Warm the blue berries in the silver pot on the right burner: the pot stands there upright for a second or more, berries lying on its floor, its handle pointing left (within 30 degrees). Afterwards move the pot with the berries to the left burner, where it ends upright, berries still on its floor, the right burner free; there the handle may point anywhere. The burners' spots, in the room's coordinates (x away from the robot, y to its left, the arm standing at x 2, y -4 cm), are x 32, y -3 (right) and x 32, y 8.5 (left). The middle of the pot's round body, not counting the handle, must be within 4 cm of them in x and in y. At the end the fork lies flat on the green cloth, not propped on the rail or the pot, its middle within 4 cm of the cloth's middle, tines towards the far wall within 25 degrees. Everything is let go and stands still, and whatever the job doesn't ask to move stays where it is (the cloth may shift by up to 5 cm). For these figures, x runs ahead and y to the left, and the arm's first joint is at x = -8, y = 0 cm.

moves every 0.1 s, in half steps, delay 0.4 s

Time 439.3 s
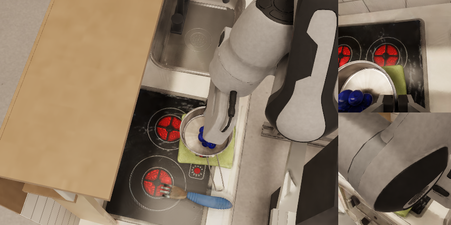C568 R523690326471595488515517597006e562545336

hold
hold
hold
hold
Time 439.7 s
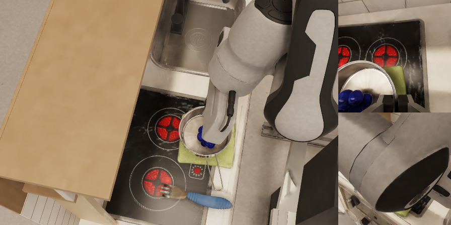C568 R523691326471595488515517597006e562545336

R480500513500510502495
R457500528500518502495
R435500541502528502495
R422502549502534500495
R435506541502528498495
R442510534501530496495
R452514533501530496495
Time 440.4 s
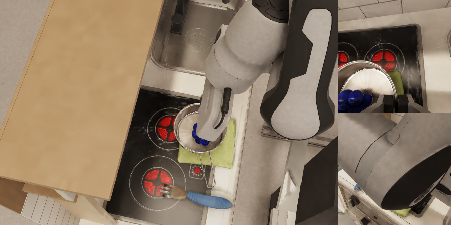C568 R519690328469594489520518596006e562546336

R467514525501526494495
R476524519501516494495
R484530518501510494495
R491532519501508494495
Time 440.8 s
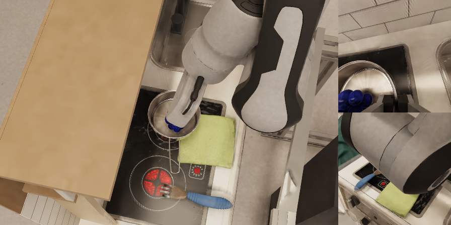C568 R509690334466594495533517593006e559547335

R497528519501506494495
R500526516501506496495
R502524514501504496495
R504522514503504495495
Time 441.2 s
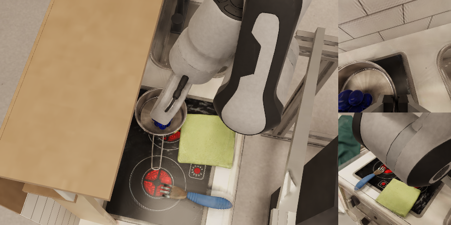C568 R504692336466594497539517591006e555549335

R504522514503504495495
R504520512504504497495
R502516512504504497495
R504514512504504497495
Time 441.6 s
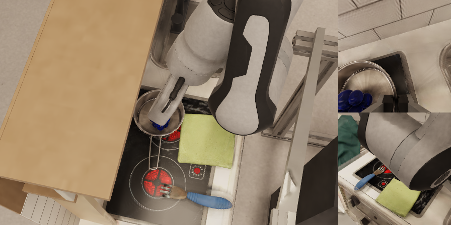C568 R504696336466594496540518590006e553553337

R504510514506504497495
R504506514506504497495
R504502514506502497519
R504502514506502497519
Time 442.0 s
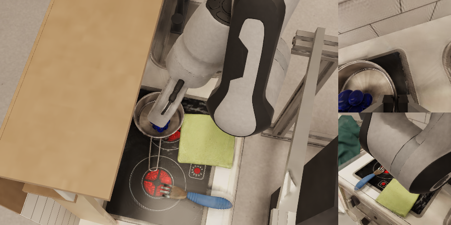C568 R504698336467594495540519590006e552555338

R504502514506502497517
R506502513506502497500
R506502511
R505500507
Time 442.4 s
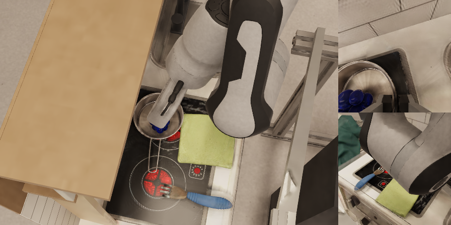C568 R503699336467594496540518590016e551555338

R503498506
hold
hold
hold
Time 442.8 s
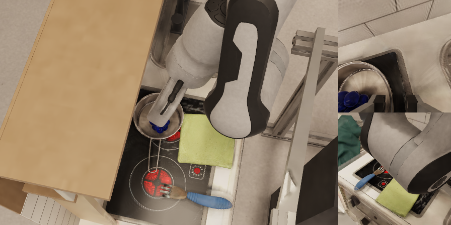C568 R504699338468595498541516590022e550555337

hold
hold
hold
R512462500
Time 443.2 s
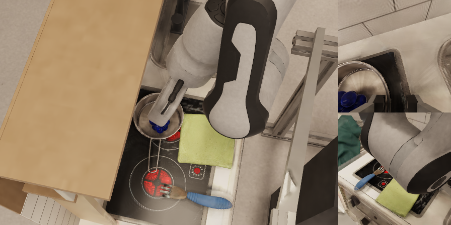C568 R504699338468595498541516590022e551555336

R524426499
R536420471499498496519
R548424439498494488519
R549440418498492484510
R545460403500490482500
R540478396500492482500
R535490390501492482500
R529494419500494484500
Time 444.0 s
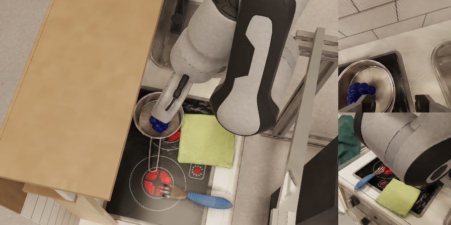C568 R506692337468595499540515590044e554549334

R530496425502494484500
R532496427502496484500
R535496418501494482500
R529494431502496486500
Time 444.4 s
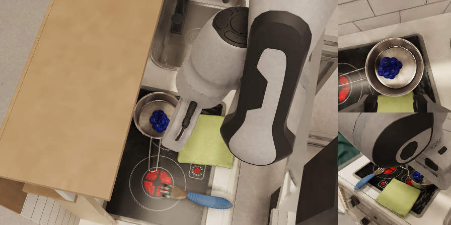C568 R511689321476597498535511593040e553542321

R530492427502496486500
R532492423502496486500
R533494419502496484500
R529492431500496486500
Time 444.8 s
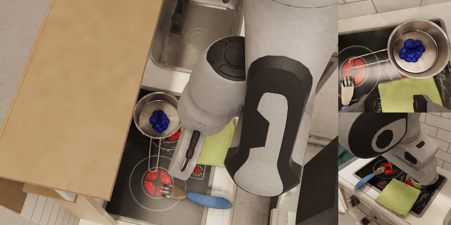C568 R514690310483598498530507595040e550541311

R526492440500498488500
R524492452500498488500
R523492460501500490500
R521492465501500490500
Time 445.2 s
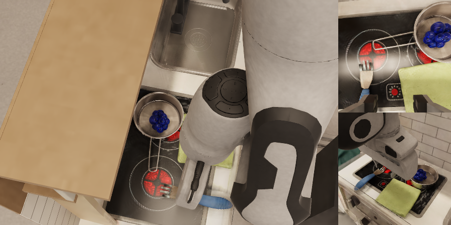C568 R517691299489599499526504596040e549540300

R518492469501502492500
R517492473501502492500
R515492478501502494500
R513492478499502494500
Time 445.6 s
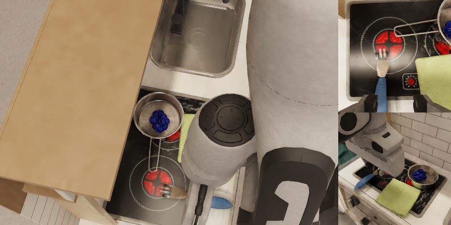C568 R519691291494600499523502597040e549539293

R513492478499504494500
R513492480499504494500
R510492484499504494500
R509492489499504494500
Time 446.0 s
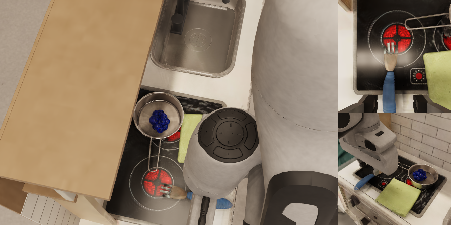C568 R520691287496600500521501598040e550539289

R507490493499506496500
R505490495499506496500
R506492497499506496500
R506492497499504496500
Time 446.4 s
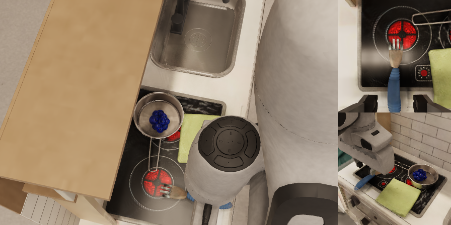C568 R521691285497600500520501598040e550539288

R503492495
R502494498
R502496498
hold
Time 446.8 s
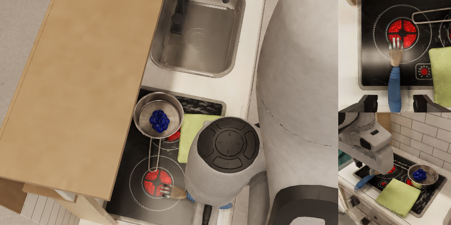C568 R522691285498600500521501598040e551538287

R504500501
R504502501
R504502501
hold
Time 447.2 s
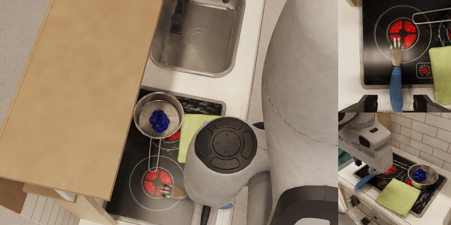C568 R521690284499600500522501597040e552537287

hold
hold
hold
R498518500
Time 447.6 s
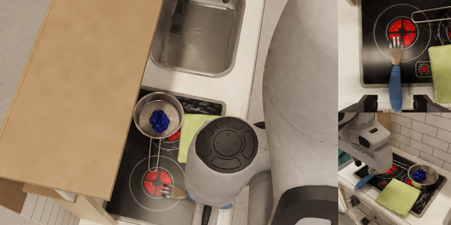C568 R522690284499600500523500597040e552537287

R498534498
R498548498
R500560498
R497564496
R493564493
R489556491
R487550492
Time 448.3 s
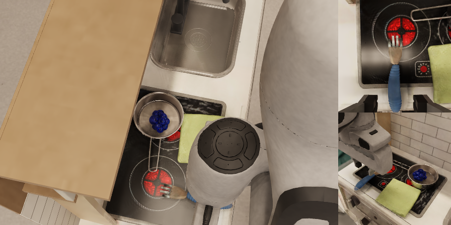C568 R523692285499600500523500597040e551539287

R487542492
R487536492
R489532491
R491528491
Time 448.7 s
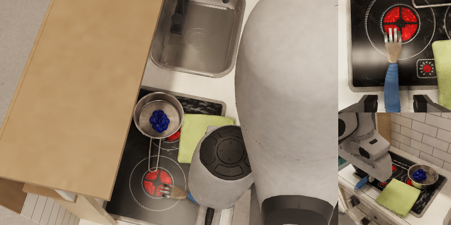C568 R523697285499600501522499597040e545544286

R491526491
R491524491
R491522491
R491522491
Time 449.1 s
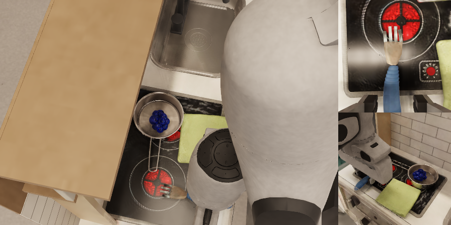C568 R523700285500600501523499597040e542546286

R491522491496500503495
R493520495496500501495
R495516497498502500495
R498510498498502500495
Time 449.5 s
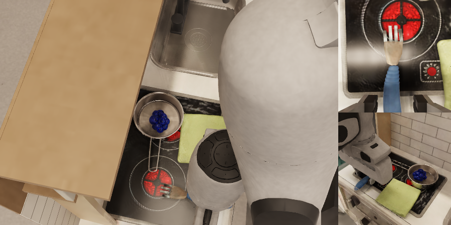C568 R523700285499600501522499597040e541547286

R498502498500500500495
R500496498500500500495
R500496498500500500495
R502496500500500500495
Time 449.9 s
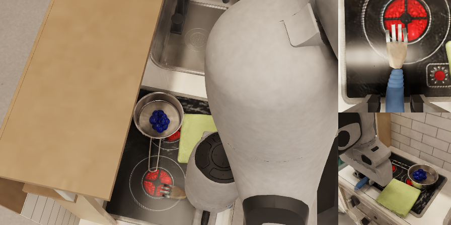C568 R522703284499600500522501597029e539549288

R502496500500500500495
R502496500500500500495
R502496500500500500495
R502480502500500500508
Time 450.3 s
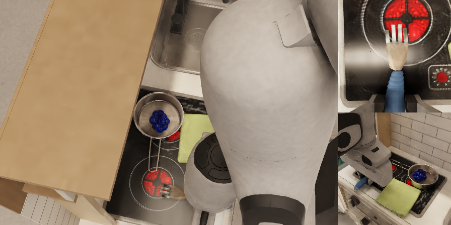C568 R522703284499600499523501597022e538550288

R503464506
R503436510
R506412513
R510420513
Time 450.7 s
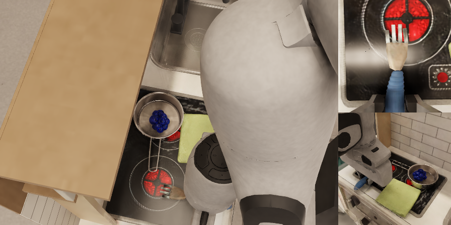C568 R522703284499600499523501597022e538550288

R512436512
R514458512
R516478512
R514488510
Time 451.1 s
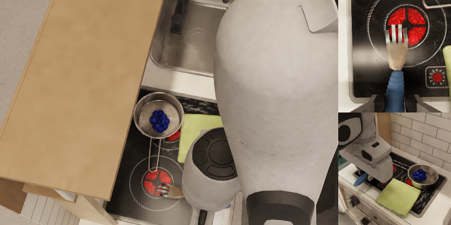C568 R521698284498600499523502597022e542546288

R512490511
R507490509
R505490505
R502490502
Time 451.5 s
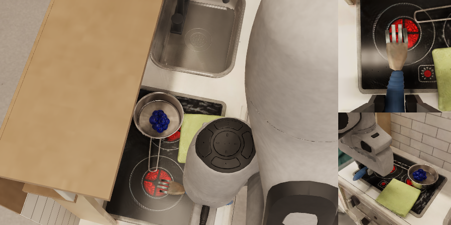C568 R521693284498600499522502597022e548540289

R500494498
R500496498
hold
hold
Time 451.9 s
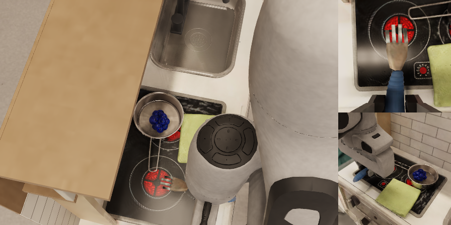C568 R522692286499600499523501597022e549539289

hold
R500504502
hold
hold
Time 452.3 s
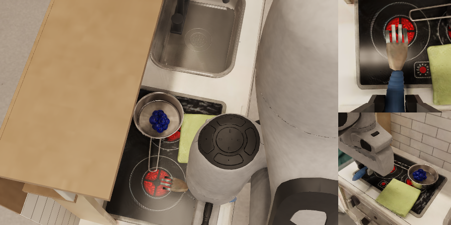C568 R522691285499600499522501597022e551538288

hold
hold
hold
hold
hold
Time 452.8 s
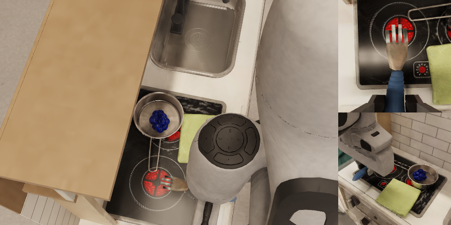C568 R522691286499600499523501597022e551538288

hold
hold
hold
R504504526500492500500
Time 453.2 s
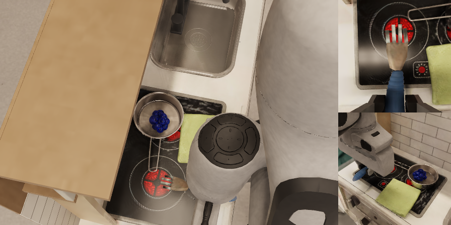C568 R522691286499600499523501597022e551538289

R509504551500484500500
R513502581500478500500
R516502599500474500500
R515500591500476502500
R514504583498476502500
R514506569499474504500
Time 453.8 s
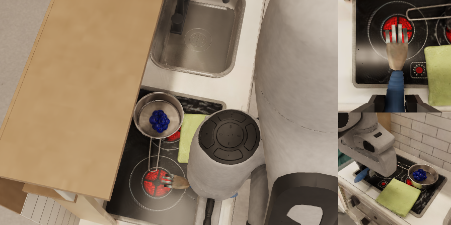C568 R523692289499600500518500598022e550539290

R509508551499478504500
R507520535499486504500
R505530522498492502500
R502534514498494502500
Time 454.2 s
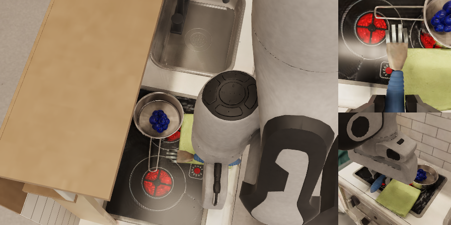C568 R525692302500600500507500600022e550539298

R498532512
R493530511
R489528510
R489528508
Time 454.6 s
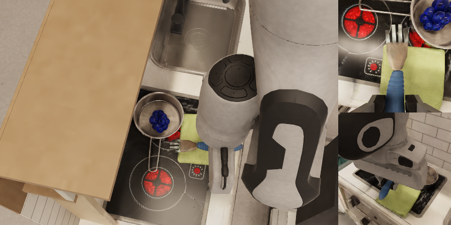C568 R527694308500600500501500600022e549540303

R491528505
R493528505
R493526505
R497524505
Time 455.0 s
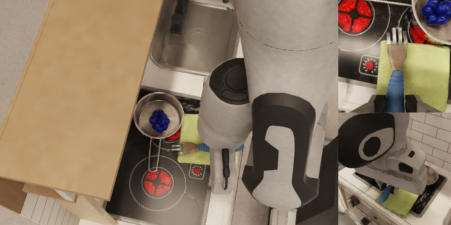C568 R528697309500600500500500600022e545544304

R497518505
R495514505
R493510505498498502516
R493508505498498502516
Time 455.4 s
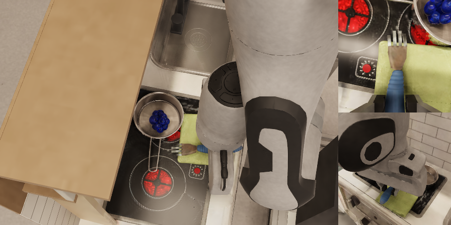C568 R527699309500600500500500600022e543546305

R493508505498498502511
R492506503
R494504501
R496502499
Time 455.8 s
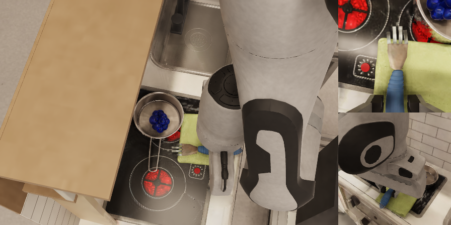C568 R528701309500600500500500600033e541547305

R497500496
R497498496
R499498496
hold
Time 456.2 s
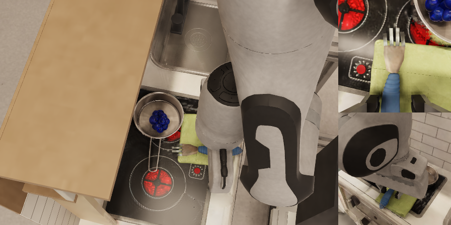C568 R527702310499600500498500600035e541548306

hold
hold
hold
hold
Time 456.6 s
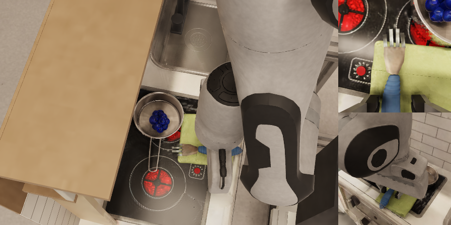C568 R527702310499600499499501600035e541548306

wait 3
R500460498
R500424500
R490404514499502504500
R484392529497506506500
R475414550494512515493
R469440569491520521493
R475468568489520520500
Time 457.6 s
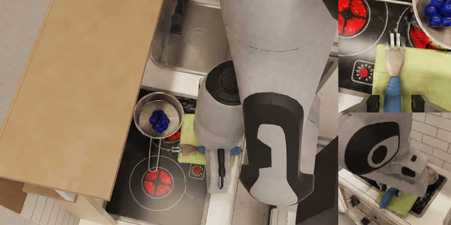C568 R525699310499600500499500600035e543546306

R470490573489520522507
R457498571489520522500
R449506566489520522500
R456512546490516517500
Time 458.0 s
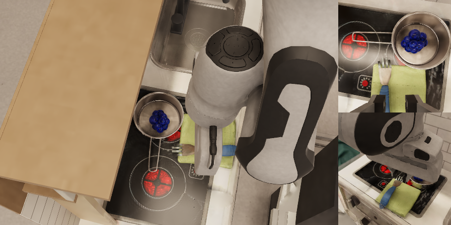C568 R519688316490599497504503600025e556537311

R459514540490512516500
R464514533492510513500
R466510531492510513500
R472508530493510511500
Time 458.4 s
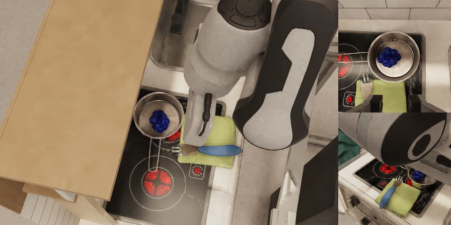C568 R514686327478597495514508599029e561538323

R476508528493508509500
R479506523495506509500
R481506521495506507500
R483506521495506507500
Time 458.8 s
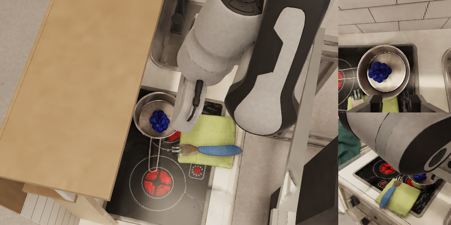C568 R510687332471596493519512597029e562542331

R483506521495504507500
R484506518497504506500
R490506516497502505500
R493506509
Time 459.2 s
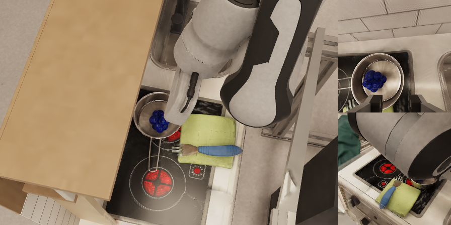C568 R507687335468594493522515597029e563544335

R495504505
R497504505
R497502505
R497502506
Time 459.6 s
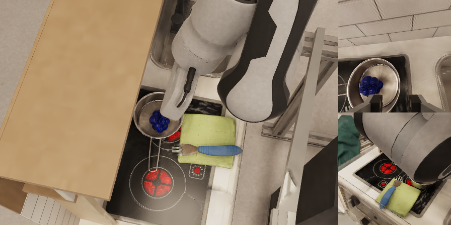C568 R506687337466594493523516596029e563545337

R499504504
R501504504
hold
hold
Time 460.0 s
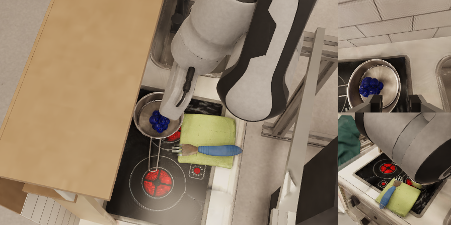C568 R505687337465593492523517596029e564546338

hold
hold
hold
R496516501
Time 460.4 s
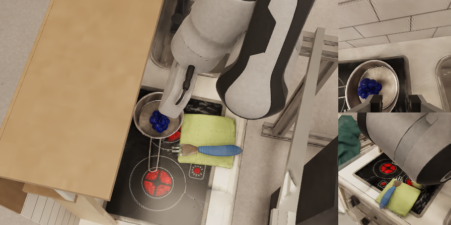C568 R505688337465593492524518596029e564546339

R492532501
R488542504
R487548506
R487544506
R489538508
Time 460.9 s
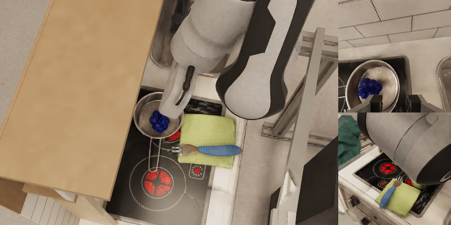C568 R505688337465593491523518596029e563547340

R491532507
R493524509
R495520509504504501500
R497518508504504499500
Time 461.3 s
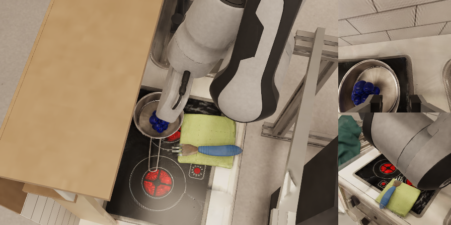C568 R503693337465593490522519596029e560551342

R497518508506504499500
R497516508506504499500
R497516508506504499500
R497514508504504499500
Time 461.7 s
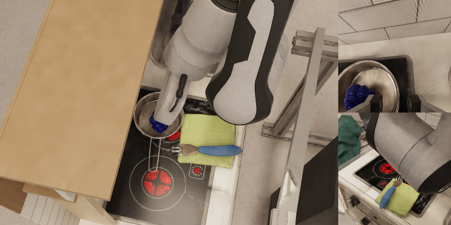C568 R502696337465593489521519596029e558555344

R499512508504504499500
R499510510504504499500
R501508510504504499500
R501506510506504499500
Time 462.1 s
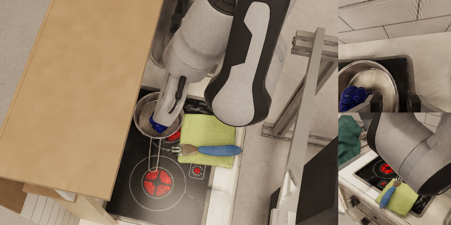C568 R502698337465593489521519596029e557556344

R503506508506504499472
R503506508506504499472
R503504504504504499488
R502504502502502498495
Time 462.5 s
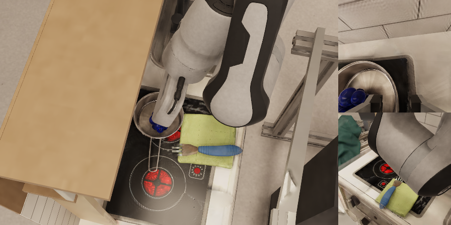C568 R501699337465593489521519596029e556557344

R504504501500502498495
R504504501500500498495
R504490501
R504476501
